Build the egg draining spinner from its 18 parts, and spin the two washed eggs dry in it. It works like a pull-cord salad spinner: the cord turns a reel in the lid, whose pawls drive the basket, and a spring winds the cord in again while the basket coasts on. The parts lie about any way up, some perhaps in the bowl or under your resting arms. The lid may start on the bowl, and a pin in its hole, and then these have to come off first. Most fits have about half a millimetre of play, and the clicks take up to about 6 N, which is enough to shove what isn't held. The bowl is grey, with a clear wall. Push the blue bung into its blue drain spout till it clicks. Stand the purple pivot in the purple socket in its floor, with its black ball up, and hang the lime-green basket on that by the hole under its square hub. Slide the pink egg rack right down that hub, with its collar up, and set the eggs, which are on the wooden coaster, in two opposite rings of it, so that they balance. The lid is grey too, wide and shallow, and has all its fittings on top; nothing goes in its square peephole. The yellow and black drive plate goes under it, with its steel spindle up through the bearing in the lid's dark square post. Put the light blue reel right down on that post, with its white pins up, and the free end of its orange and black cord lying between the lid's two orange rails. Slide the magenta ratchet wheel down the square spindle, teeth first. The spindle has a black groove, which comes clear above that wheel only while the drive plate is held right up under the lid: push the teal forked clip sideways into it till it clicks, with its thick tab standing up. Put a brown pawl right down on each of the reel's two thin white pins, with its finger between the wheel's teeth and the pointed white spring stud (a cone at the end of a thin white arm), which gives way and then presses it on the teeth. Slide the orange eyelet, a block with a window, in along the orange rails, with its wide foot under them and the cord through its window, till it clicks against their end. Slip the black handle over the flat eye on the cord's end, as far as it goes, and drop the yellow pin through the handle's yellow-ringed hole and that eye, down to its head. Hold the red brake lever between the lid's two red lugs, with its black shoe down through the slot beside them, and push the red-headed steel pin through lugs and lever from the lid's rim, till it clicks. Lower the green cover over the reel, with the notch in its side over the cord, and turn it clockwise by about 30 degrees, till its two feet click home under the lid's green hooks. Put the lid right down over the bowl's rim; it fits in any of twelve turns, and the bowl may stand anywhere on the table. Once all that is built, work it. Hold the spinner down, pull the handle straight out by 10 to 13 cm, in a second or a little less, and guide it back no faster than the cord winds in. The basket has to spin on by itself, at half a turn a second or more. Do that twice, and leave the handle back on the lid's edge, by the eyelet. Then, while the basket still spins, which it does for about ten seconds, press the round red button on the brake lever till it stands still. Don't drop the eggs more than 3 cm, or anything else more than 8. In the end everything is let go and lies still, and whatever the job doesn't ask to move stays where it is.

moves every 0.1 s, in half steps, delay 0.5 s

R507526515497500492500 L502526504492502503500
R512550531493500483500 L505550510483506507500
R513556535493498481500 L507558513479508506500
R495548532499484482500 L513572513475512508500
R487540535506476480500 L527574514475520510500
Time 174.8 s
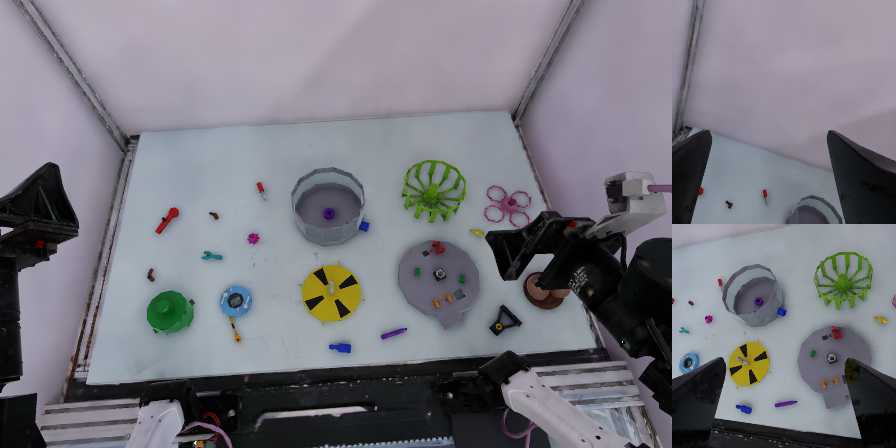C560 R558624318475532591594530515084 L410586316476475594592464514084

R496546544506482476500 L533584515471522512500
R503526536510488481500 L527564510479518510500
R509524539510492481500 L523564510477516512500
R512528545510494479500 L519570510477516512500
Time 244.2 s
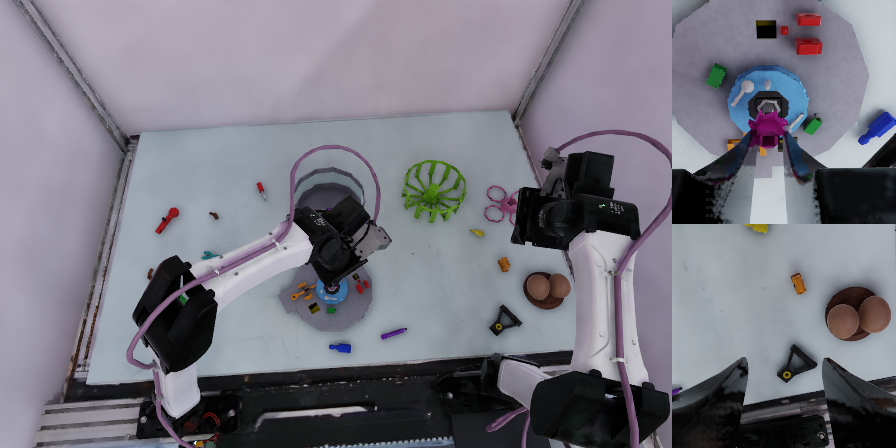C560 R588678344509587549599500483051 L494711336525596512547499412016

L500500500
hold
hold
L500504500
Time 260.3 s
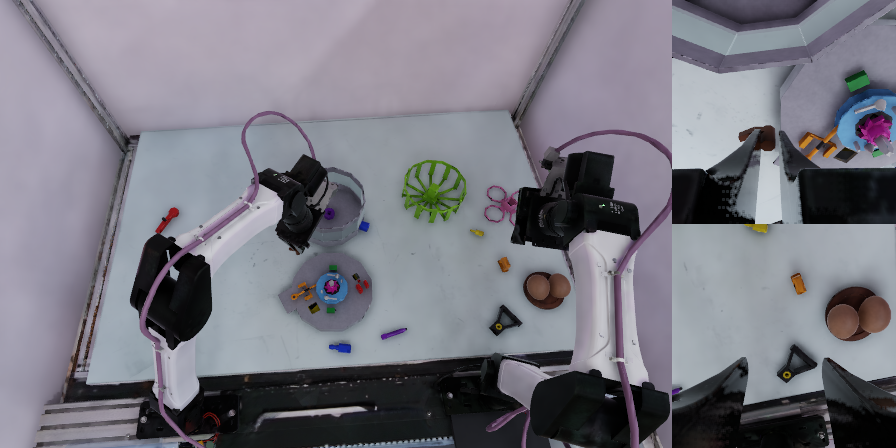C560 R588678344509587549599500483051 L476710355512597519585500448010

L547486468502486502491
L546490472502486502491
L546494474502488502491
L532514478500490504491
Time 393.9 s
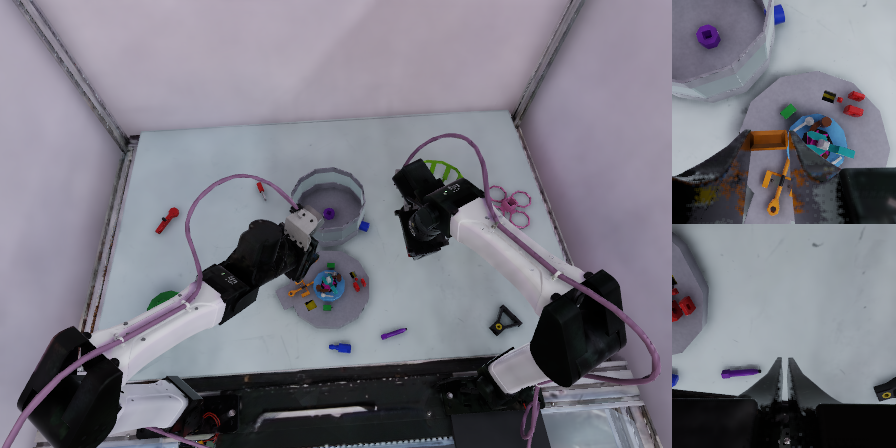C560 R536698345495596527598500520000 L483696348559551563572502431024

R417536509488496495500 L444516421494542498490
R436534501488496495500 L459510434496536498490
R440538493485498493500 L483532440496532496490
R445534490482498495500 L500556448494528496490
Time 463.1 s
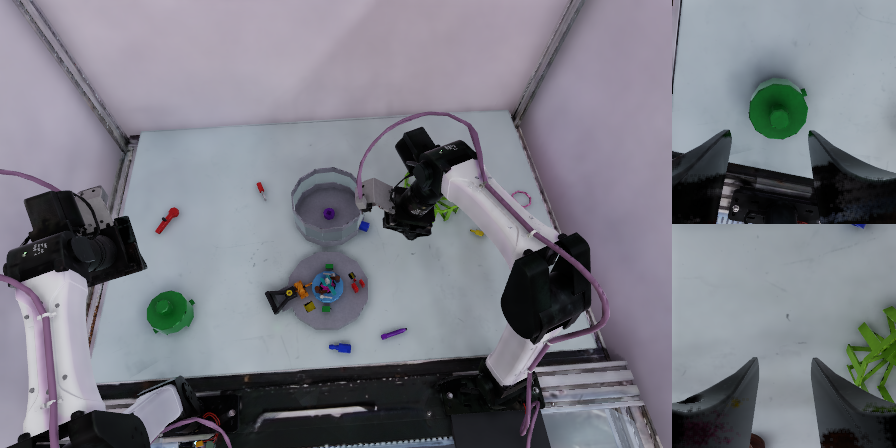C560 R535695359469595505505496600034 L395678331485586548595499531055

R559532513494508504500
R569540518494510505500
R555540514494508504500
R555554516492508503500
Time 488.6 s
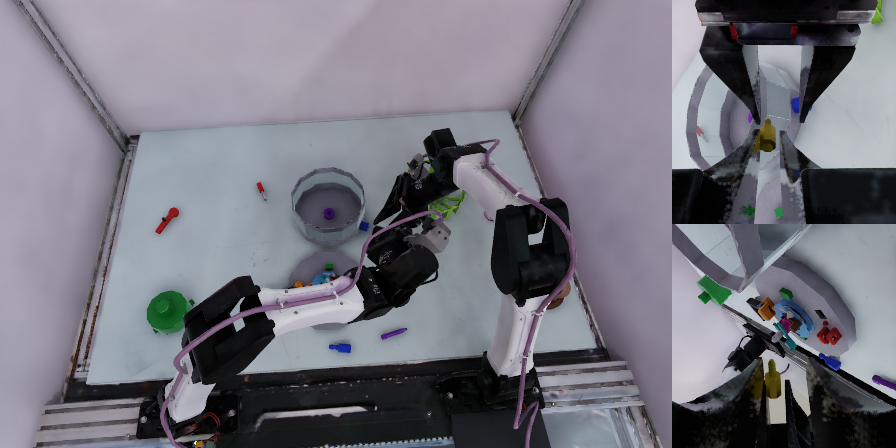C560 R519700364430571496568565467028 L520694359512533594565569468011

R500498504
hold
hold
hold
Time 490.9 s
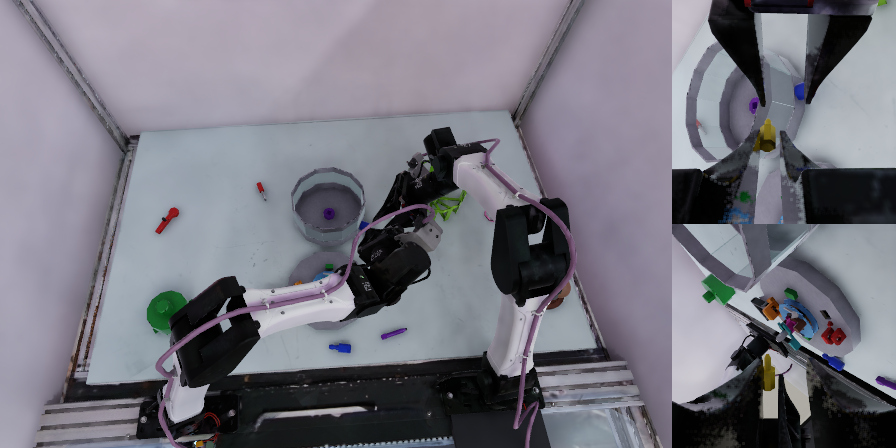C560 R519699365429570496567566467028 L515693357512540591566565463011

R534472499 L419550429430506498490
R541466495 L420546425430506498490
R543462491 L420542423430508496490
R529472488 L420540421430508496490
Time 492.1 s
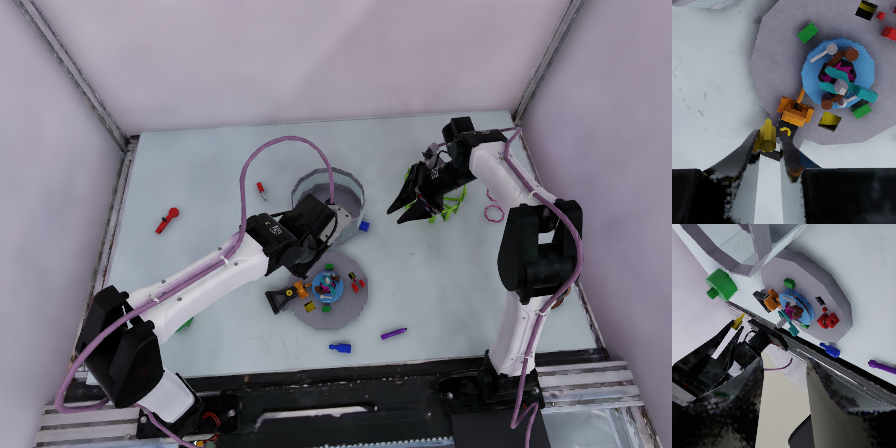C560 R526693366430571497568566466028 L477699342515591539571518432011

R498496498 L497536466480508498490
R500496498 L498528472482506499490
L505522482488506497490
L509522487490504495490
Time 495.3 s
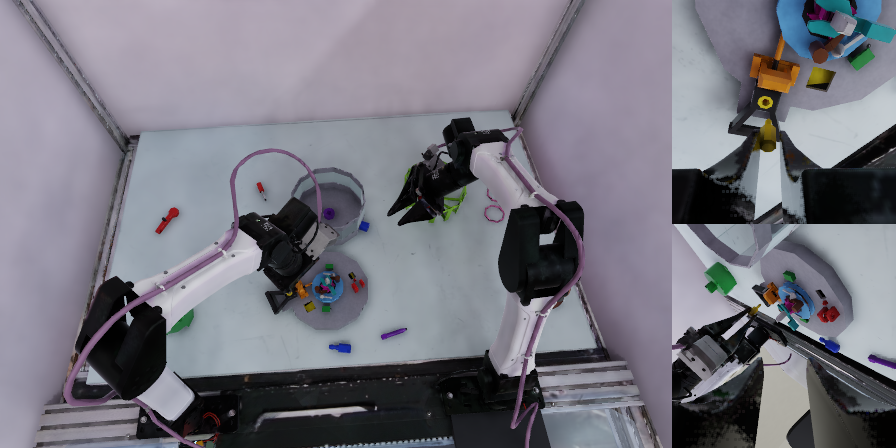C560 R526692365429570496568566467028 L470710333518597514567499426011

L499520510
L501520508
L502520506
L498520502
L498518500
L496518500
L496516500
L496516500
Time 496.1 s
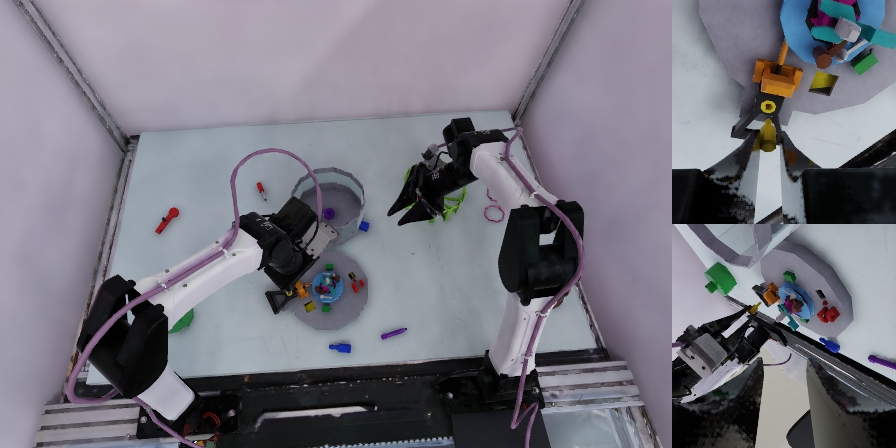C560 R526692365429570496568566467028 L470710334518597515567499426011

L496514500
L500508500
L500504502
hold
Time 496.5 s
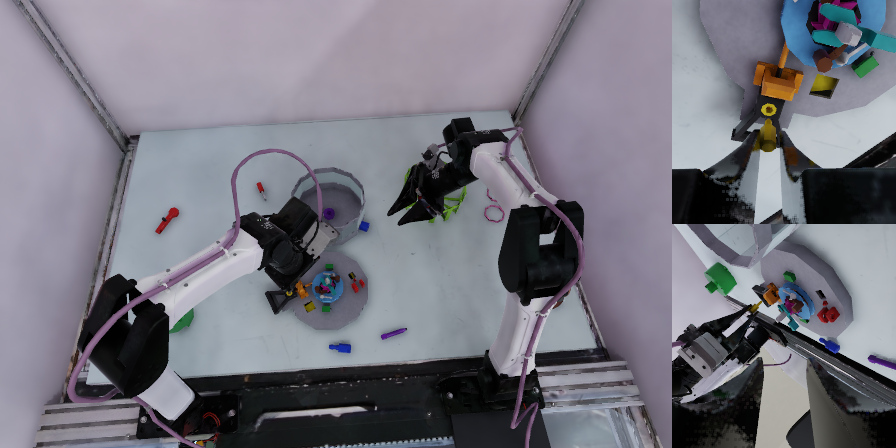C560 R526692365429570496568566467028 L471711334518597515567499426011

hold
hold
hold
hold
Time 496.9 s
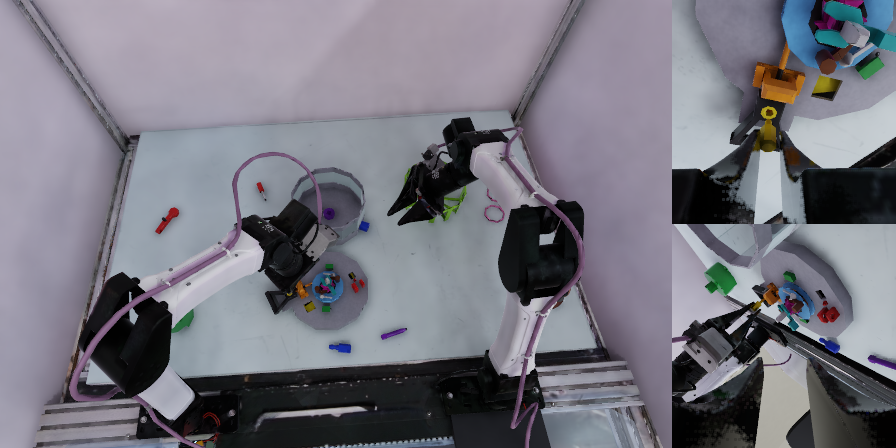C560 R526692365429570496568566467028 L470713334518597515567499426011

L500502498
L500504498
L500506498
L500508500
L502508502
L502508502
L502508502
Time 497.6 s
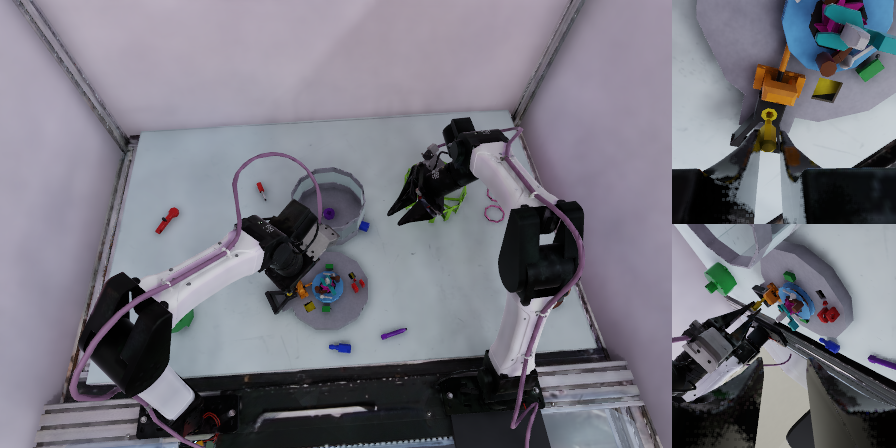C560 R526692365429570496568566467028 L470713334518597515567499426011

L502508502
L502510502
L500500500
hold
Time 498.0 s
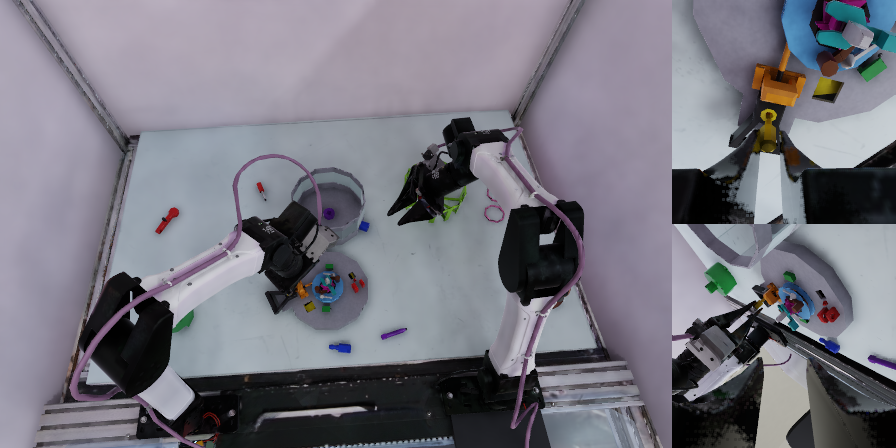C560 R526692365429570496568566467028 L470714334518597515567499426011

L500498500
L500496500
hold
L502496500
L502496502
L502496502
L502498502
L502500502
L502502502
L502504502
L502506502
L502508502
L502510502
L502510502
L502510502
L502510502
L502510502
L502510502
L502510502
L502510502
L502510502
L502508502
L502506502
L502504502
L502502502
L502500502
L502498502
L502496502
L502496502
L502498502
L502498502
L502500502
L504502502
L500500500
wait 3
L500494500
L500490500
L500480500
L500472500
L500462500502500498490
L500454500
L500466500
L498478498
L498482498
L498484498
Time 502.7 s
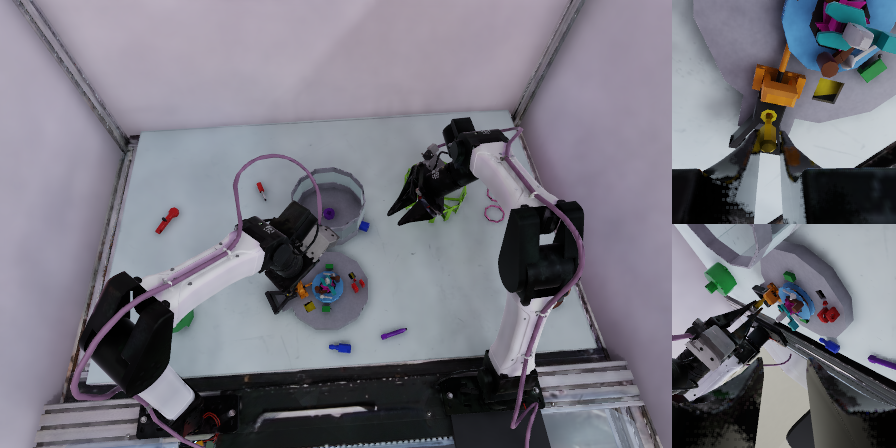C560 R526692365429570496568566467028 L470714334518597515567499426011

L498484498
L498484498
L498484498
L498484498
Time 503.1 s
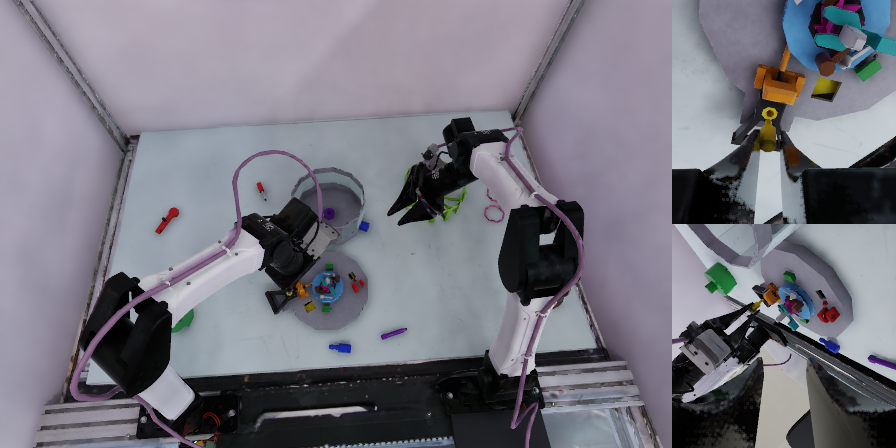C560 R526692365429570496568566467028 L470712334518597515567499426011

L498484498
L498484498
L498484498
L500488500
L500494502
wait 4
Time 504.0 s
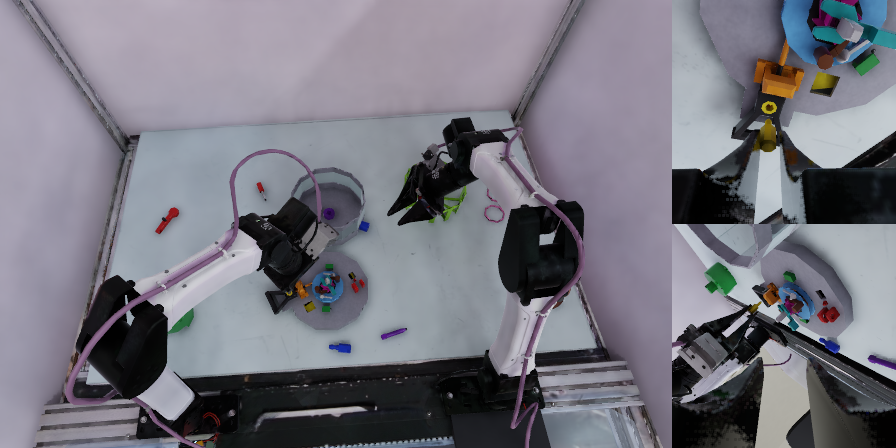C560 R526692365429570496568566467028 L470710334518597516567499426011

L500508500500498500490
L500512500
L502516500
L504520498
L504524498
L504528496
L500526496
L500524496
L500520498
L500520498
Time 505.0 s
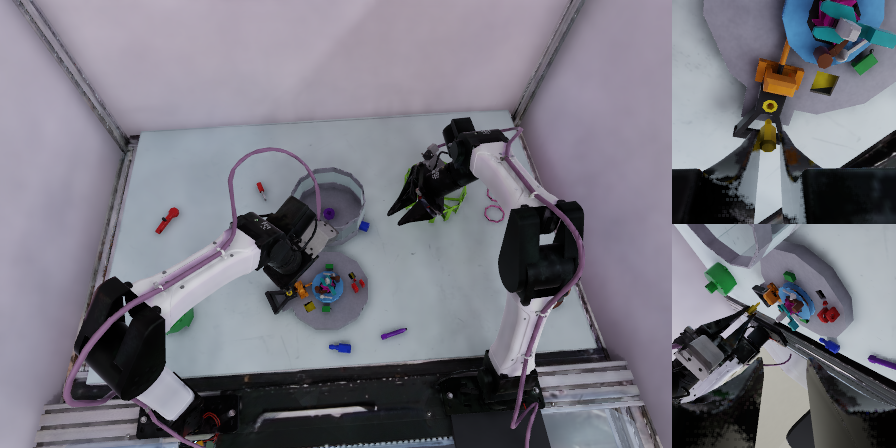C560 R526692365429570496568566467028 L470710334519597516567500426011

L500520496
L500522496
L498520496
L500514498
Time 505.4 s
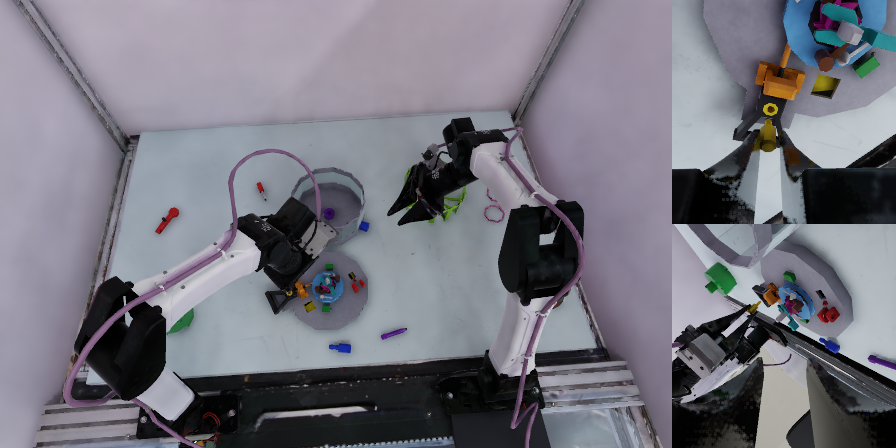C560 R526692365429570496568566467028 L470710334519597517567500426011

L502510500
L502504500
hold
hold
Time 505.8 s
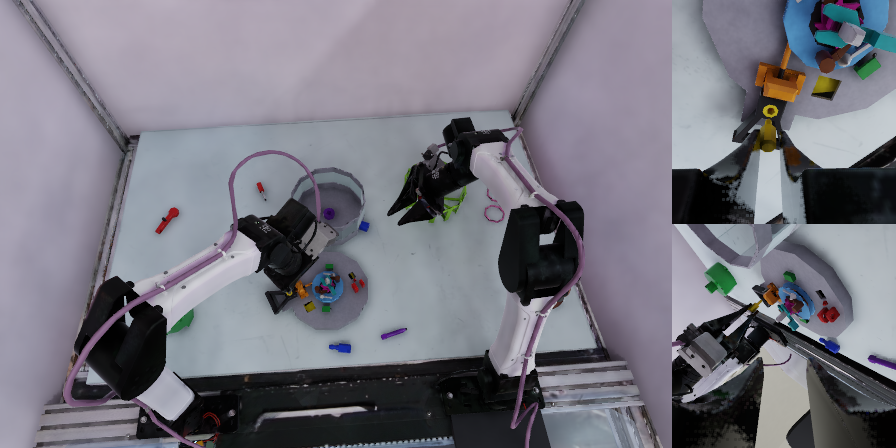C560 R526692365429570496568566467028 L470711334519597517567500426011

hold
L498500498
L498502498
L498504498
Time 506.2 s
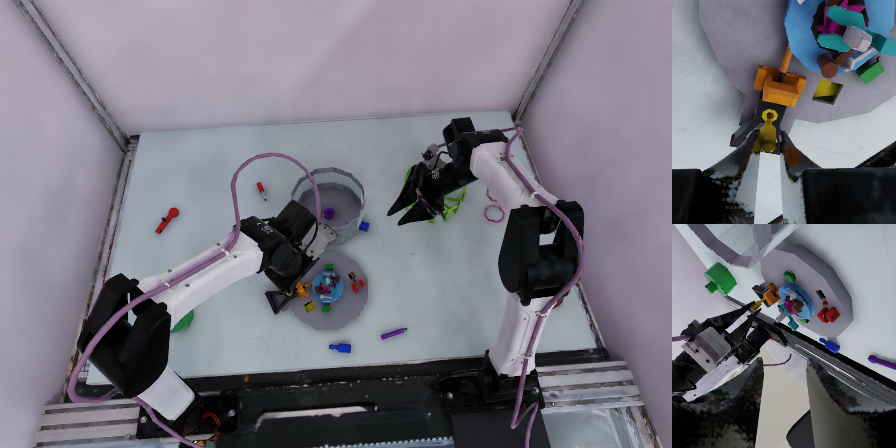C560 R526692365429570496568566467028 L470713334518597516568499427011

L498506498
L500506500
L500506500
L500506500
L500508500
L500508500
L500508500
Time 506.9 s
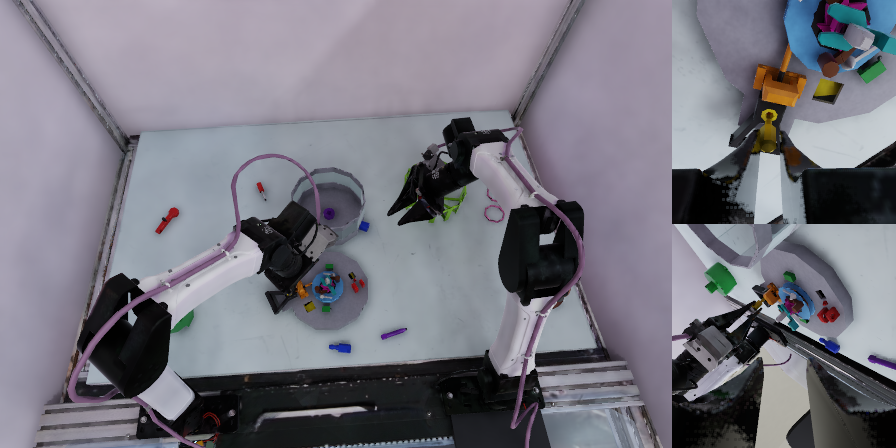C560 R526692365429570496568566467028 L470714334518597516568499427011

L500508500
L500508500
L500508500
L500506500
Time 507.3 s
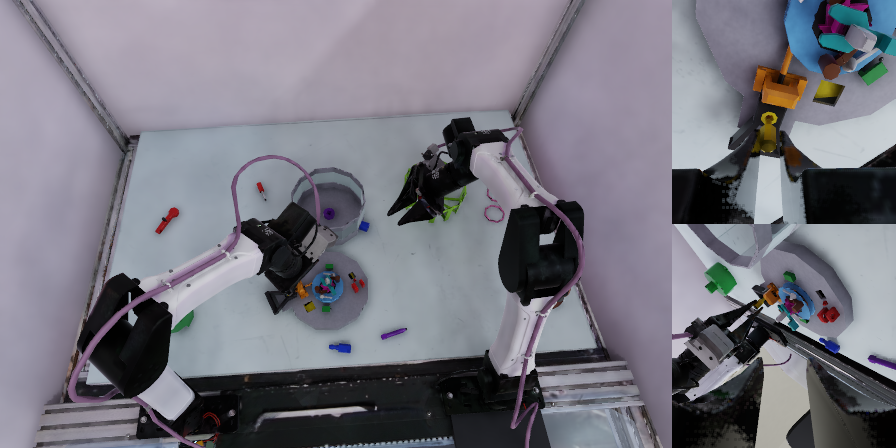C560 R526692365429570496568566467028 L470714334518597516568499427011

L500504500
hold
L500504500
L500508500
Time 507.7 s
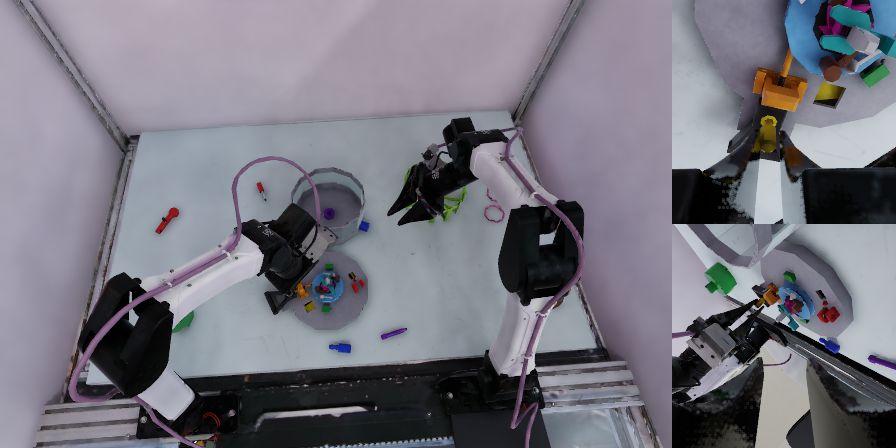C560 R526692365429570496568566467028 L470715334518597517568499427011

L500510500
L500510500
L500508500
L500508500
L500508500
L500508500
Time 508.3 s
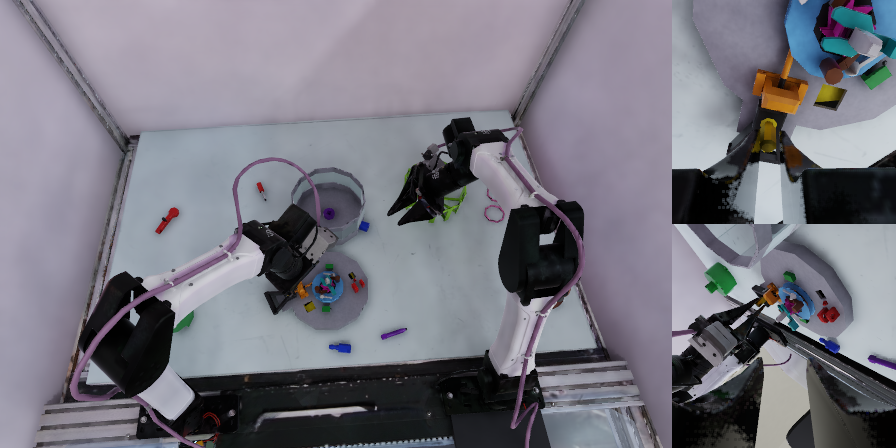C560 R526692365429570496568566467028 L470716334518597516568499427011

L500506500
L500506500
L500500500
hold
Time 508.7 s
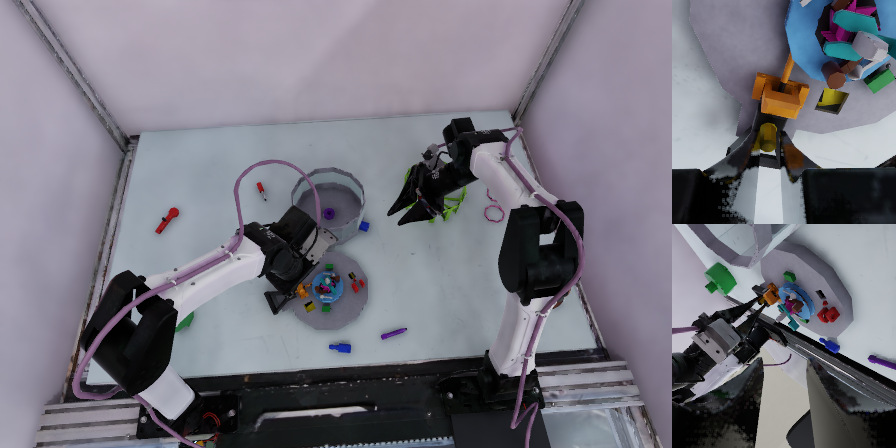C560 R526692365429570496568566467028 L470717334518597516568499427011

hold
hold
L500500500500500500532
L500500500500500500532
L500500500500500500529
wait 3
L500488500
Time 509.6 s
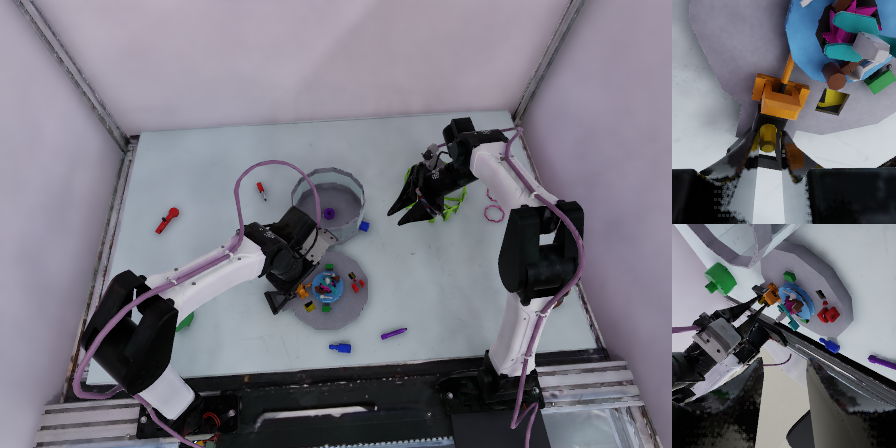C560 R526692365429570496568566467028 L470718334518597516568499427026

L500478498
L498458504500498500500
L493438509502496500500
L487426537508484497500
L477426558514472495500
L474440554514472497500
L469446564516466497500
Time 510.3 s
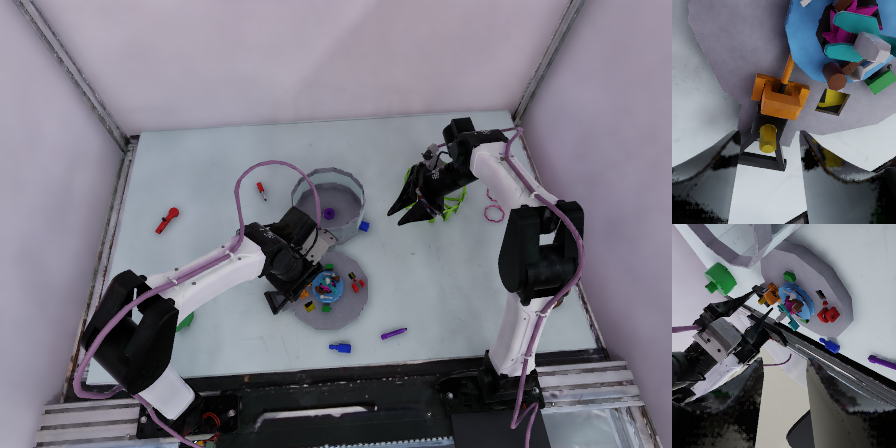C560 R526692365429570496568566467028 L470718334518597516568499427041

L470448570518464495500
L477454564516468495500
L474462574518464495500
L471472582520460496500
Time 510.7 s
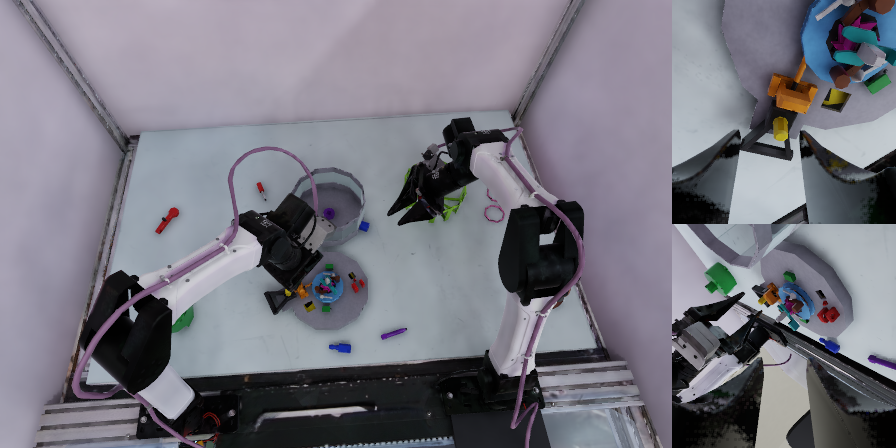C560 R526692365429570496568566467028 L469711339518596520573501431041

L478480570516466495500
L477482582520464496500
L476478592525462494500
L483478583523466494500
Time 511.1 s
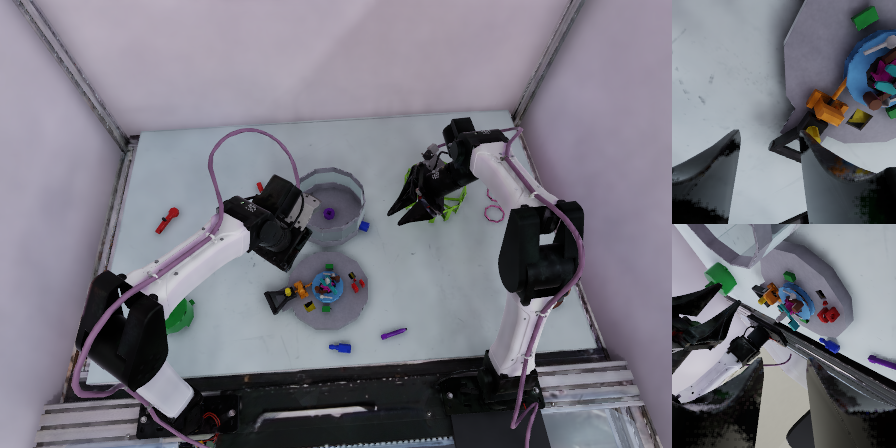C560 R526692365429570496568566467028 L465706348515594529582504443041

L479478591525464494500
L476476594527460494500
L481474585525466494500
L479476591527462494500
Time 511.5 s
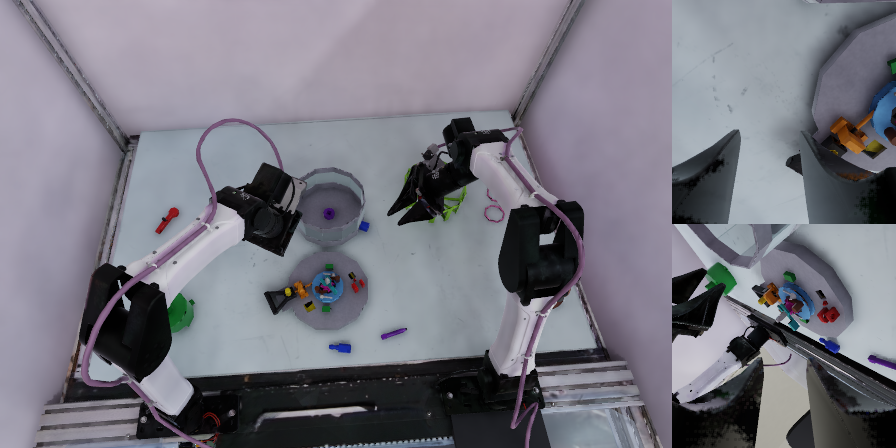C560 R526692365429570496568566467028 L461705357510593536590507458041

L474474594529460492500
L477474584527464494500
L472476592529460494500
L470476596529458494500
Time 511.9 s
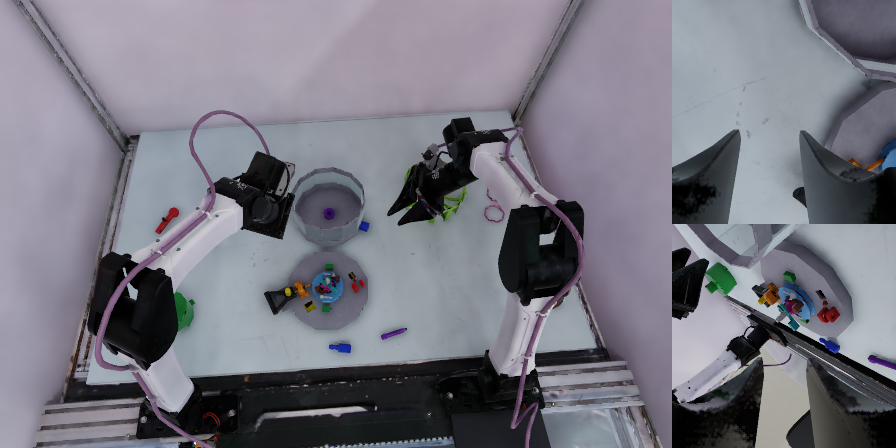C560 R526692365429570496568566467028 L457705367505589544596508473041

L477476584527464494500
L475486588527464494500
L471496588527460494500
L475492582525466494500
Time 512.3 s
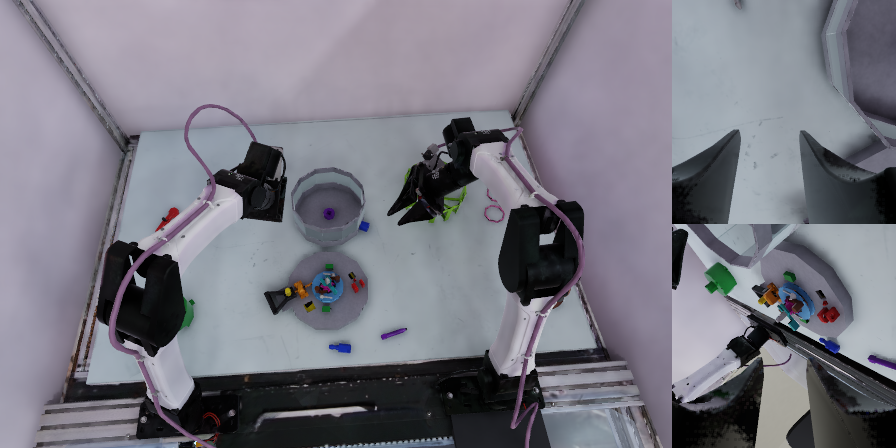C560 R526692365429570496568566467028 L454706377498586552599508490041

L473504582527466494500
L476508572524470496500
L478506572526470496500
L480504569524474496500
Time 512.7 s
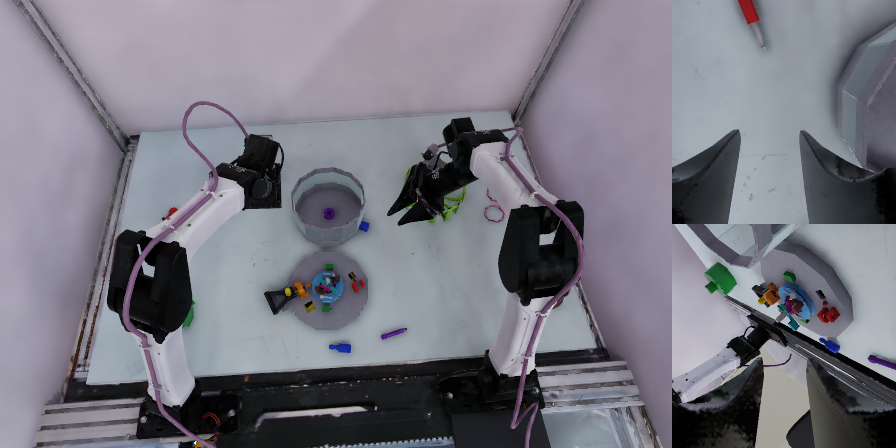C560 R526692365429570496568566467028 L451707387491582557600507506041

L483494559522478496500
L484486555520480498500
L486480551520482498500
L488482547518484497500
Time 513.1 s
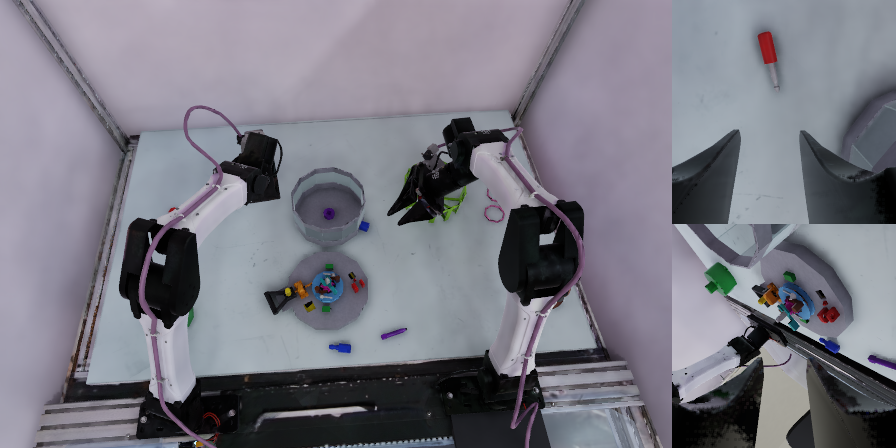C560 R526692365429570496568566467028 L447713395484578560598505520041

L487486539516486497500
L487488537516486499500
L487486537516486499500
L487484539516486499500
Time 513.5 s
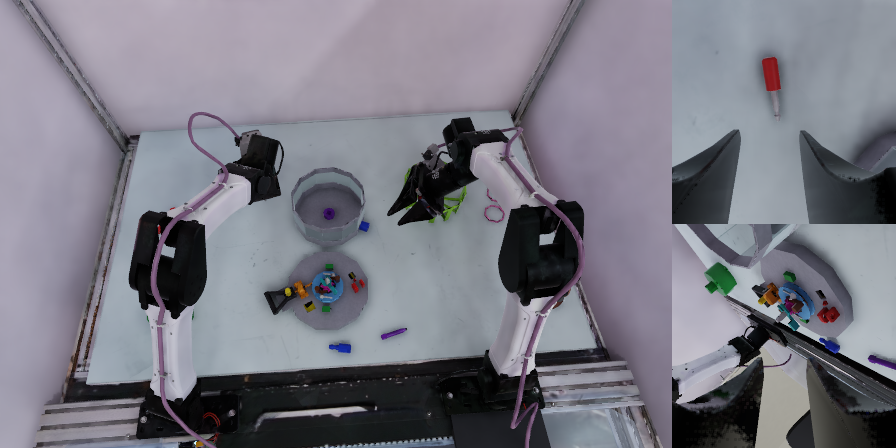C560 R526692365429570496568566467028 L446717400479576562596504528041

L489480535514488499500
L489476531514492499500
L490474525512492499500
L490474523512494499500
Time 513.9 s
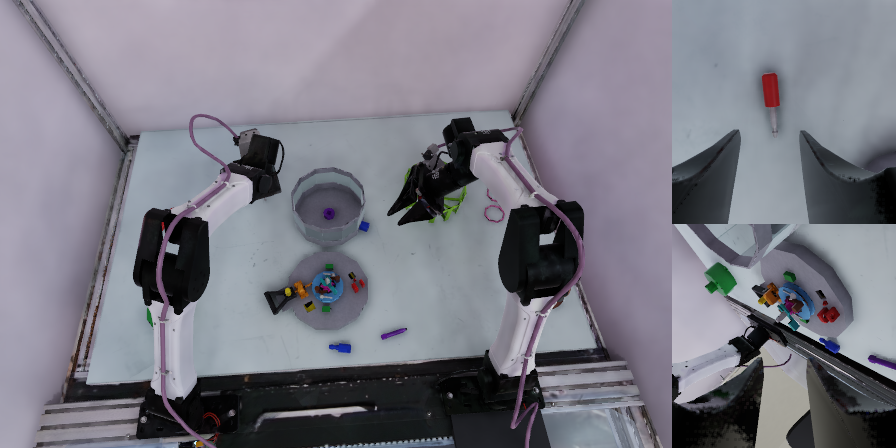C560 R526692365429570496568566467028 L445719403477574563595502532041

L492474521510494499500
L492474521510494501500
L492476519510494501500
L495482514508496501500
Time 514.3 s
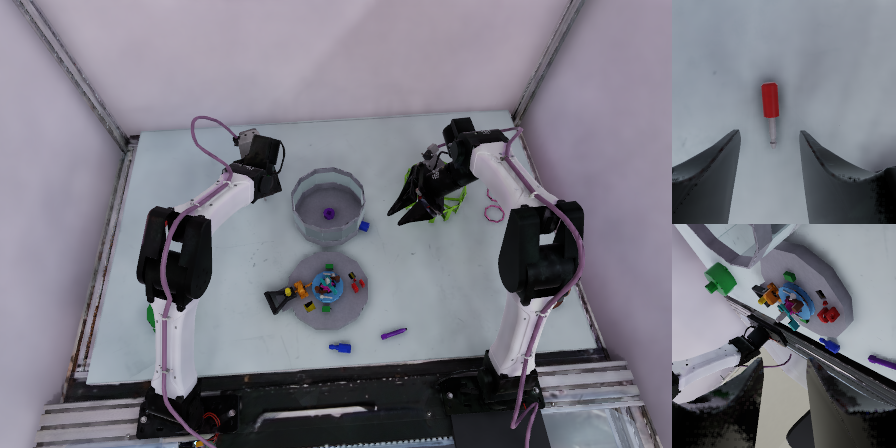C560 R526692365429570496568566467028 L445720405476574563594501534041

L498494506
hold
hold
hold
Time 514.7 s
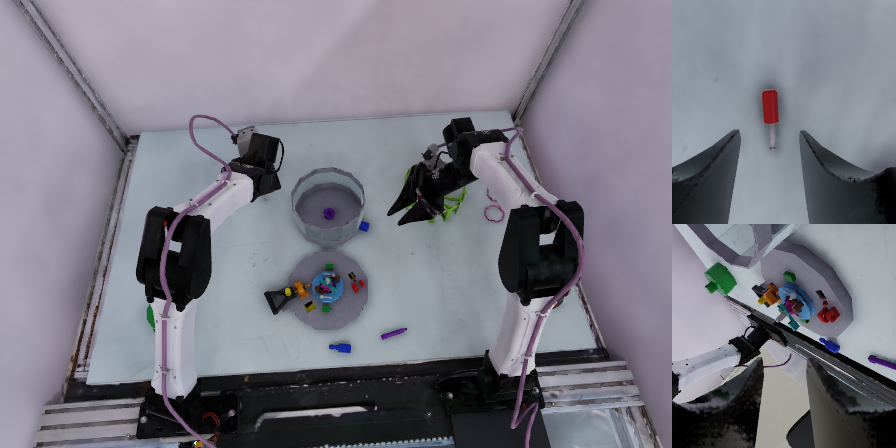C560 R526692365429570496568566467028 L444718406475572565593500536041

L498512502
L495522508498498500500
L493532511
L493540513496496500500
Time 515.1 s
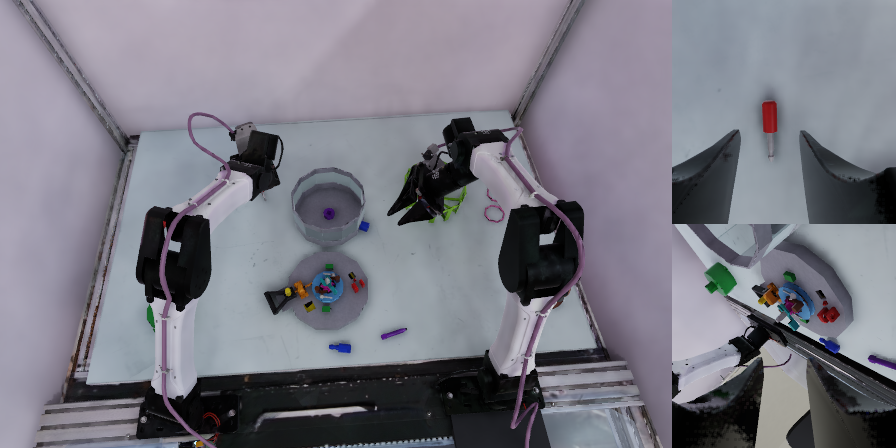C560 R526692365429570496568566467028 L444717408474570566593500537041

L495532510
L497520510
L497512510502498498500
L499508512
L499512512
L499516510
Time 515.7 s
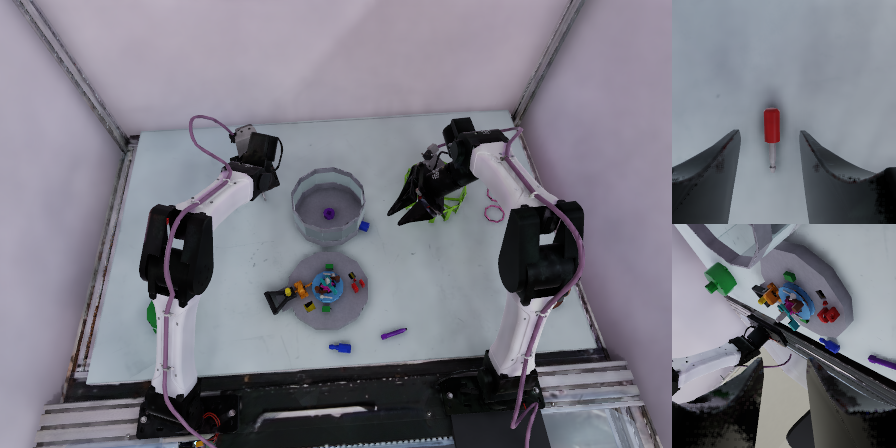C560 R526692365429570496568566467028 L442721409473571565592500538041

L499518508
L499518508
L500512506
L500508506
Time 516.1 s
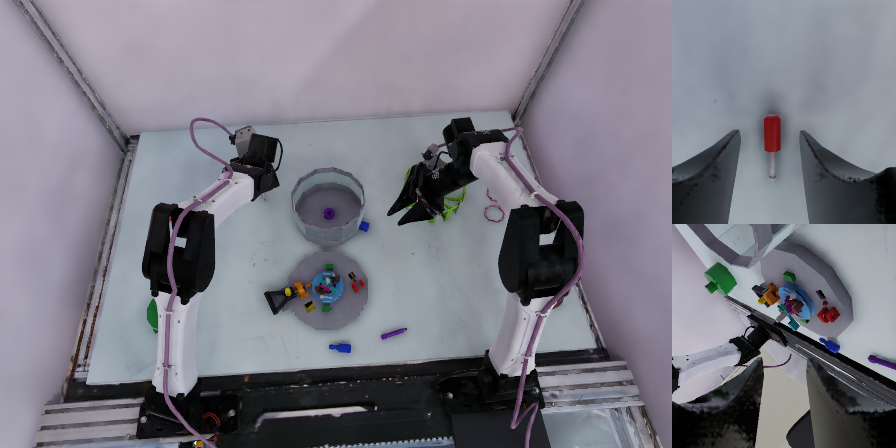C560 R526692365429570496568566467028 L442723410472571565592499539041

L502504504
L502502504
hold
L502502502
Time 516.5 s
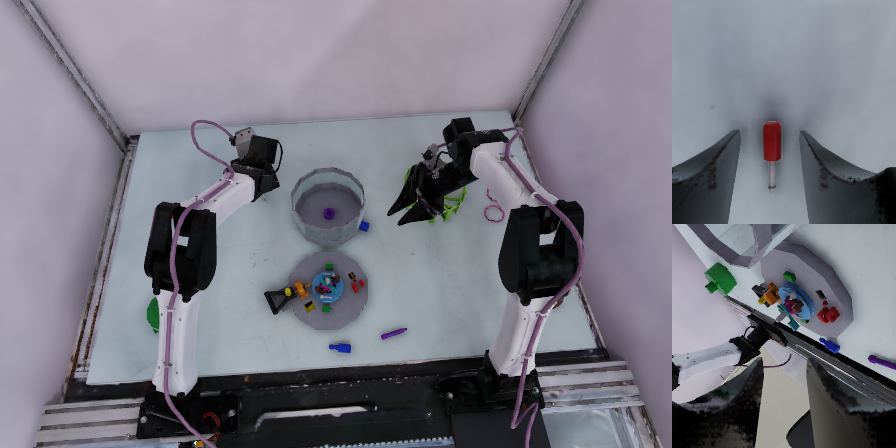C560 R526692365429570496568566467028 L442725411472571565592499540041

hold
hold
L502502500498500502460
L502502500498500502460
L502502498498500502471
